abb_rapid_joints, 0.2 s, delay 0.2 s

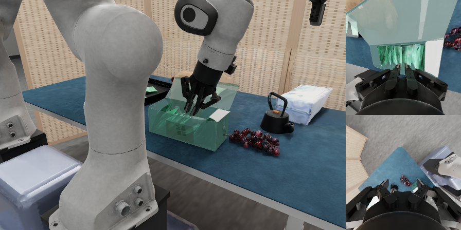R joints -23 -23 -19 -130 -8 107 50, 305 -560 364, -1 1 -100, -73 69 1, 85. L joints -38 35 -28 -98 26 108 -122, 306 -244 109, 0 37 -93, 0 -93 -37, 14. Camera -301 -589 392, 76 52 -40, 56 -83 0
T_ROB_R: MoveAbsJ [-23.2,-23.1,-19.3,-130.2,-7.7,107.4,49.6], vmax, fine, tool0;
T_ROB_R: g_MoveTo 84.9;
T_ROB_L: MoveAbsJ [-37.9,35.2,-27.9,-98.5,25.8,107.6,-122.1], vmax, fine, tool0;
T_ROB_L: g_MoveTo 14.2;

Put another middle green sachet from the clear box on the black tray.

T_ROB_R: g_MoveTo 85.0;
T_ROB_L: MoveAbsJ [-37.5,35.6,-27.1,-101.7,26.3,111.7,-122.6], vmax, fine, tool0;
T_ROB_L: g_MoveTo 14.0;
